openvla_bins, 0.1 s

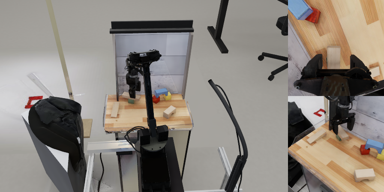R -42 -18 1185, 5 80 60, -35 57 -74, 56. Camera 808, 0 -78 -63

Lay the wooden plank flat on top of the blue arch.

128 128 128 128 128 128 255
